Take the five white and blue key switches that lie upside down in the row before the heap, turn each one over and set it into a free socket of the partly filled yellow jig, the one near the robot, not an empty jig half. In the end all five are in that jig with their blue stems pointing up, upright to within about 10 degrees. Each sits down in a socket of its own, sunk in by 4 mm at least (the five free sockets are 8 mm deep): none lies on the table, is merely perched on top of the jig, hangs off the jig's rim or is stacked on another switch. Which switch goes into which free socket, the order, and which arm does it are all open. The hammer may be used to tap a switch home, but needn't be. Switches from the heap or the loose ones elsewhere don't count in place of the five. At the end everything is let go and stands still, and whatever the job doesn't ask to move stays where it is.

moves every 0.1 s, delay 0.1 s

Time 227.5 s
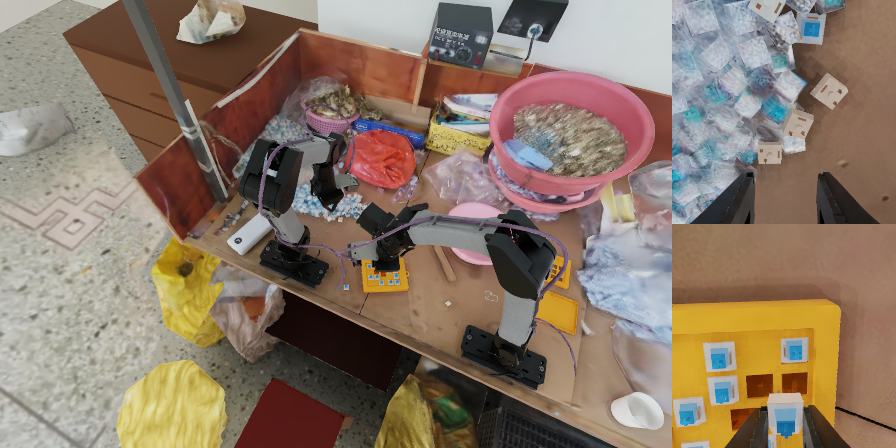C557 R530721360486598511496488599014 L496718407511599495545491411024

R507508492498499494500 L491514497501503507500
R508508492498499494500 L491514496501503507500
R508508492498499494500 L492512495500503506500
R508508492498499494500 L492512494500502506500
R508508492498499494500 L493509494499501504500
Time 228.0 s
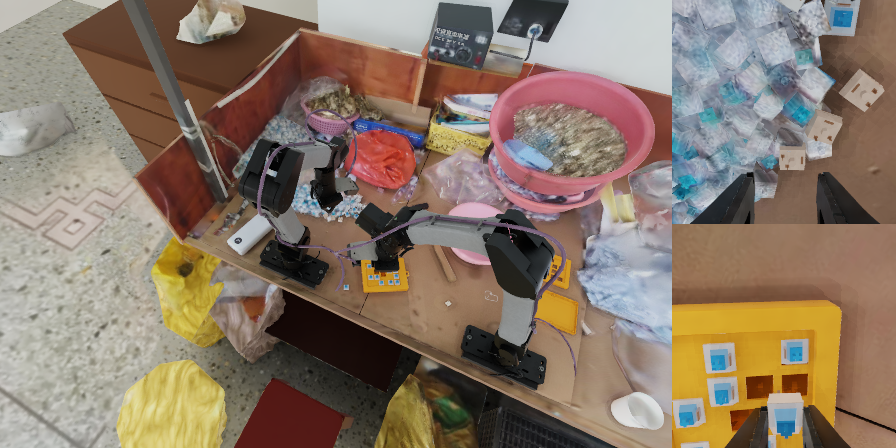C557 R530721360488599511496488599014 L495721409504600502542500409024

R507508492498499495500 L494508493497501503500
R506506493499499495500 L495506493497500502500
R505504495499500497500 L496505492496500502500
R505503497 L495506491496500502500
R504503497 L495505491496500502500
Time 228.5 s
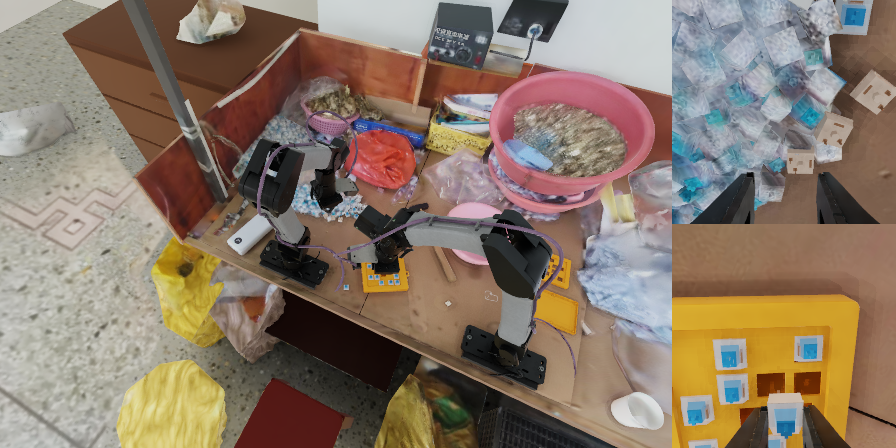C557 R531722359490599510495489599014 L494722409502600504541503409024

R504503497 L495505491496500502500
R504503497 L495506491496500502500
R504503497 L496506491495500502500
R504503497 L496506491495500502500
R504503497 L496506490495500502500
R504503497 L495505490495500502500
R503503498 L495505491495500502500
R503503498 L495506491495500502500
R503503498 L495506490495500502500
R503503498 L495506490495500502500
R503503498 L495505491496500502500
R503503498 L495506491495500502500
R502503498 L495506490495500502500
R502502498 L495505490495500502500
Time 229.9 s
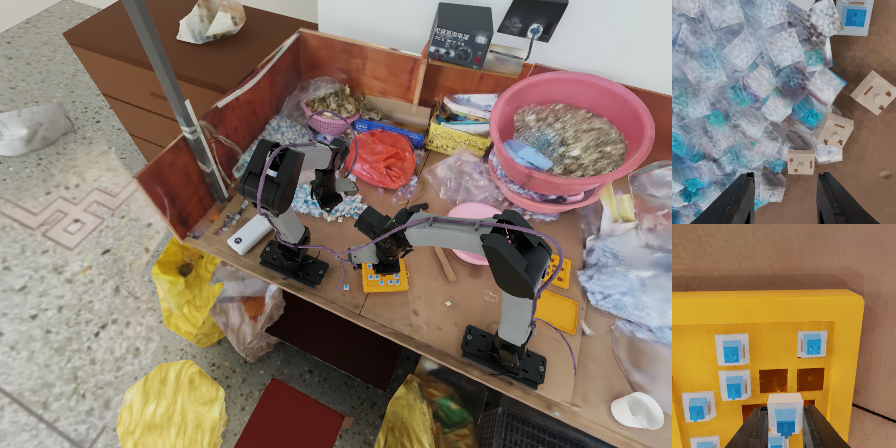C557 R532722358492599510495490599014 L494722409502600504541503409024

L495505491496500502500
L495506491496500502500
L495506491495500502500
L495506490495500502500
L495506490495500502500
R499501500499501498500 L495509491495500502500
R498503501498501496500 L495512491495501502500
R497504502498501495500 L495514491495501502500
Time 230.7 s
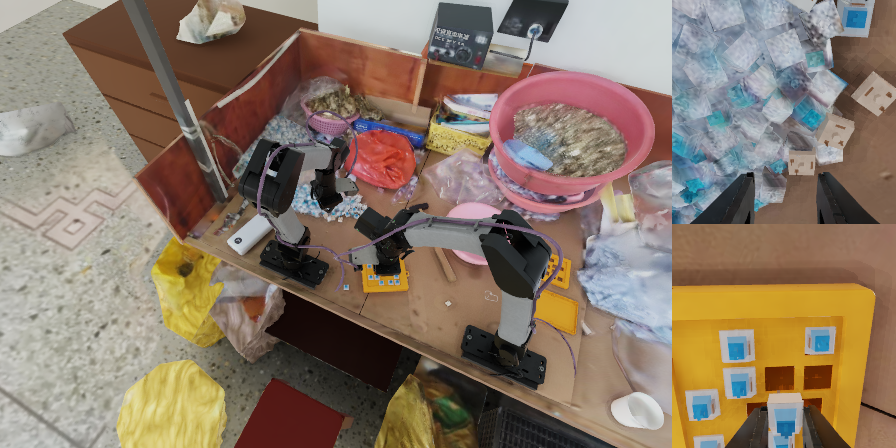C557 R533723357494599509495491599014 L494722409503600504541503409024

R495502503498501496500 L495516491495501502500
R495500502498501497500 L495516492496501502500
R496499501498501497500 L495513492496500502500
R496499501 L495510492496500502500
R497499501 L496507492495500502500
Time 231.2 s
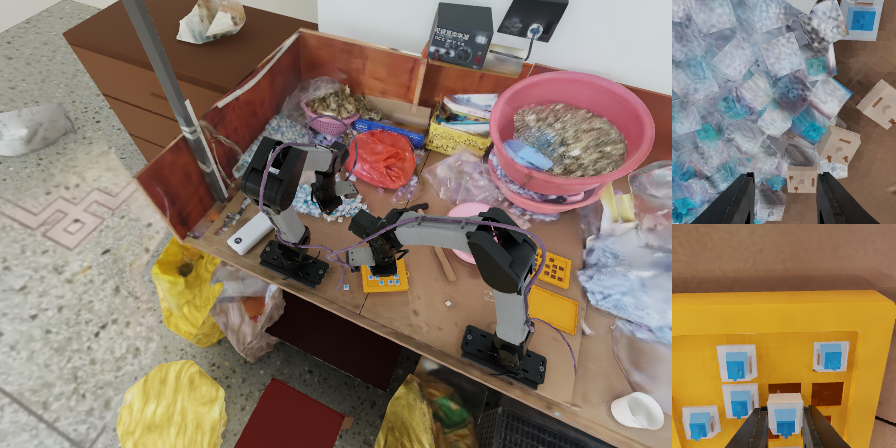C557 R532726357500600505496495600014 L494725409502600504541503409024

R497499501 L495507491495500502500
R497499501 L495507490495500502500
R497499501 L495506490495500502500
R497498501 L495506490495500502500
R497499501 L495506490495500502500
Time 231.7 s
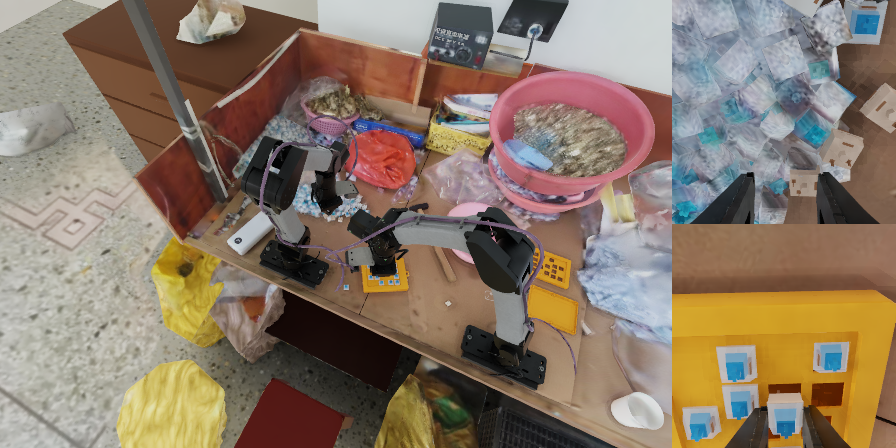C557 R532726357501600505496495600014 L494725410502600504541503409024

R497499501 L495506490495500502500
R497499501 L495506490495500502500
R497498501 L495506491495500502500
R497498501 L495505492496500502500
R498499501 L497502494497500501500
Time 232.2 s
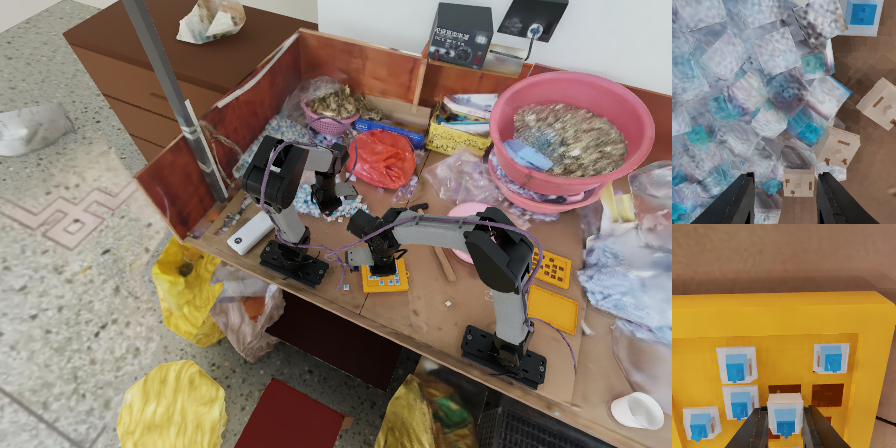C557 R532726357501600505496496600014 L494727409501600502540501409024

R498499501 L498501495
R498499501 L498501496
R498499502 L498501496
R498498501 L498501496
R498499502 L498501496
R498499501 L498501496
R498499501 L498501496
R498499502 L499501496
R498499501 L499500497
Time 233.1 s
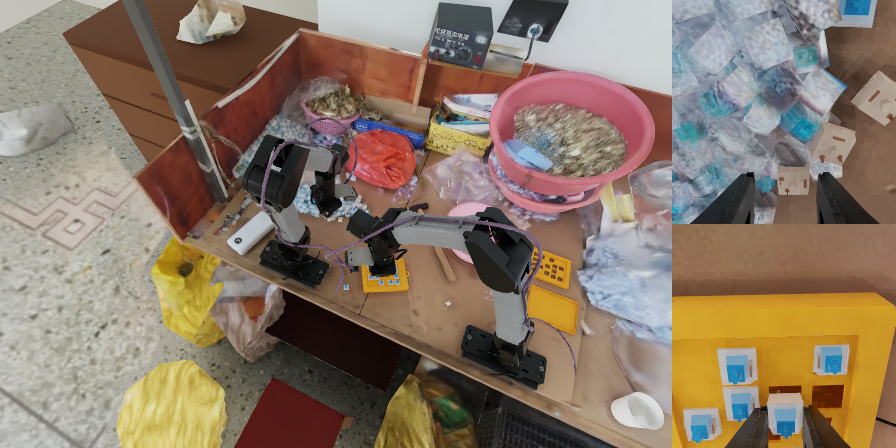C557 R532726357501600505496496600014 L494727408501600501540501408024

R498499501
R498499501
R498499502
R498499501
R498499502
R497498502 L500502500
R496497502 L499504500
R497497502 L499506500
R498497501 L500507502
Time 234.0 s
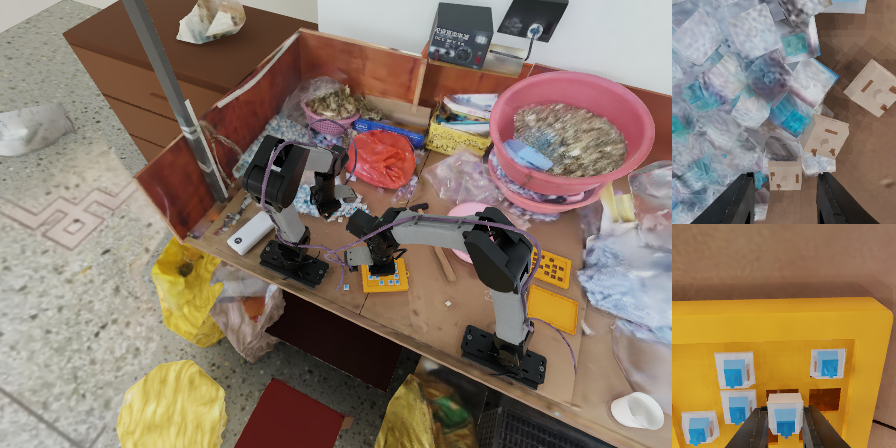C557 R531726358501600505496495600014 L493728406500600499540499408024

R500498500 L502505504
R500498501 L503502506
R500498501 L503501506
R499498501 L503501505
R499498501 L503500505
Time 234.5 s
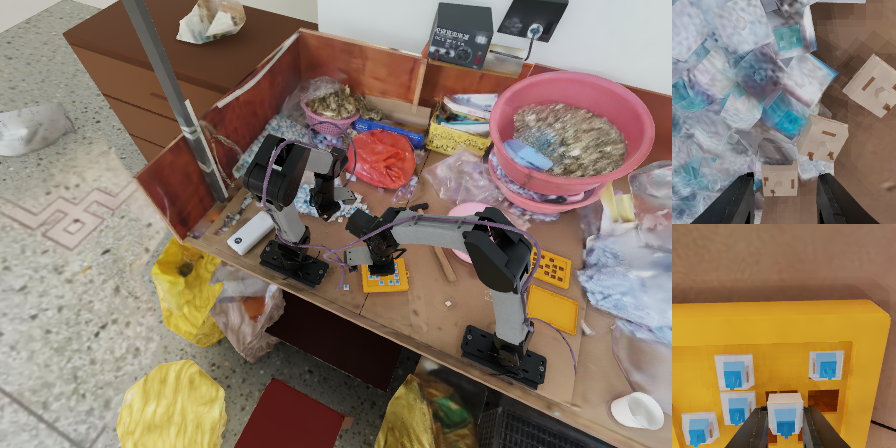C557 R531726358501600505496495600014 L492729406499600499540499408024

R499498501 L502500505
R499498501 L502501505
R500498501 L502500505
L502500505
L503500505
L503500504
L503500504
L502500504
L502500505
L503500504
L503500504
L502500504
L502500504
L503500504
L503500505
L502500504
L502500504
L502500504
L503500504
L503500504
L502500504
L502500504
R501499501 L503501505502498499500
R502498503501501501500 L504501507502497499500
R502498503 L504501506501497499500
R501498502 L503501505
R501498501 L503499506
R500498500501500501500 L504498506502498499500
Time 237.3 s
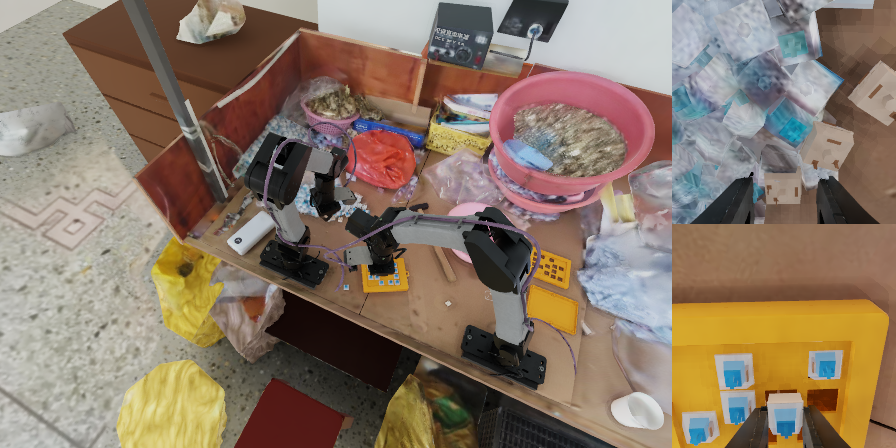C557 R531725358501600505496495600014 L492730406499600498540499408024

R499498499 L504498506502498499500
R499498498500499501500 L504498506502498499500
R499499498 L503498506502498499500
R499498499 L503498506502498499500
L503498506502498499500
L504498506502498499500
L504498506502498499500
L503498506
L503498506
L503498506
L503498506
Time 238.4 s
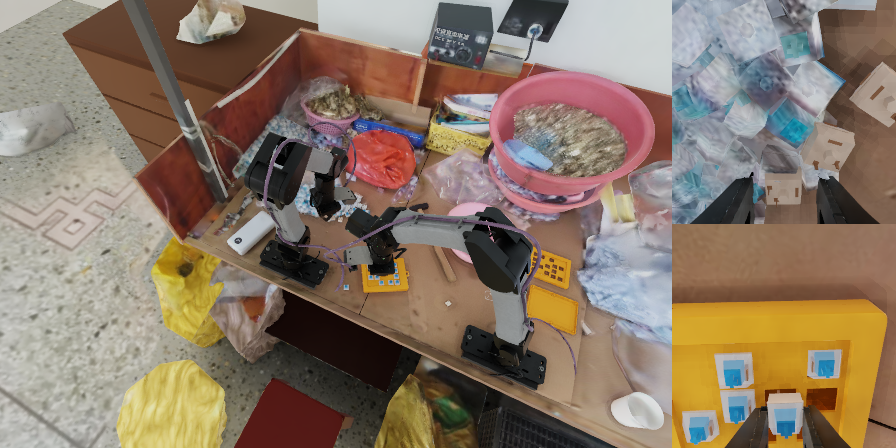C557 R531725358500600505496495600014 L492730406499600498541499409024

L503498506
L504498506
R500502499 L503498506
R501502499 L503498506
R501502499 L503498506
L503498506
L503498506
L503498506
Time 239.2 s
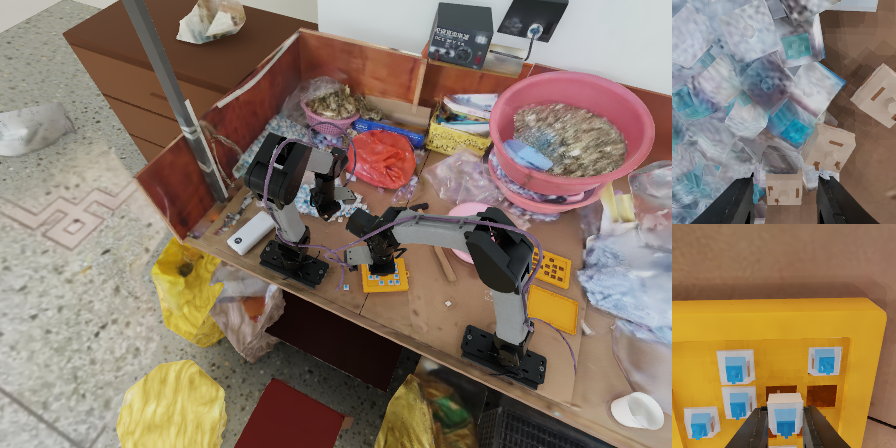C557 R531725358500600505495495600014 L493730407499600499541499409024

L503498505
L502499503
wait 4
R500502500
R501505499499500499500
R501505499
